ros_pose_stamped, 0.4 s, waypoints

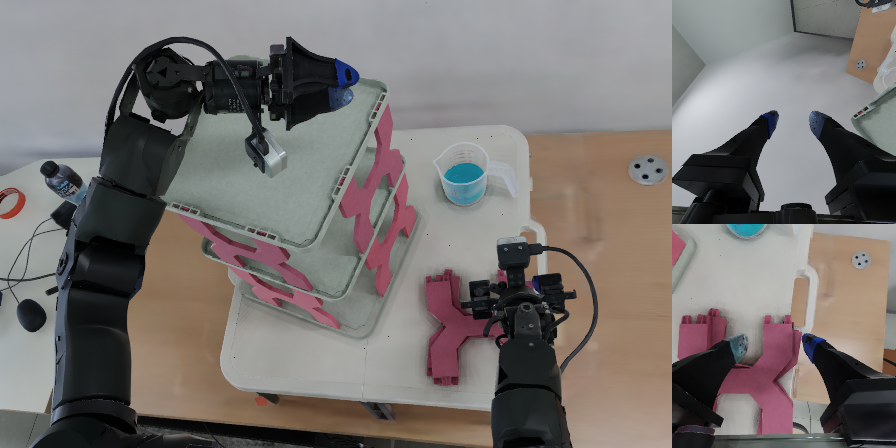R 383 -216 45, 63 10 -77, 15 -99 0, 66. L 427 -38 494, 21 -92 -32, 22 36 -90, 40. Camera -3 -203 993, 44 27 -86, 14 -96 -23
right_pose: {position: {x: 0.3832, y: -0.2165, z: 0.0454}, orientation: {x: -0.937, y: -0.071, z: -0.341, w: 0.027}}
right_gripper: {position: 0.0661}
left_pose: {position: {x: 0.4267, y: -0.0383, z: 0.4938}, orientation: {x: 0.032, y: 0.811, z: -0.564, w: 0.151}}
left_gripper: {position: 0.0398}

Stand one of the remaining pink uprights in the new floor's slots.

right_pose: {position: {x: 0.3836, y: -0.2169, z: 0.0304}, orientation: {x: -0.937, y: -0.071, z: -0.340, w: 0.027}}
right_gripper: {position: 0.0247}
left_pose: {position: {x: 0.4267, y: -0.0382, z: 0.4937}, orientation: {x: 0.032, y: 0.811, z: -0.564, w: 0.151}}
left_gripper: {position: 0.0404}
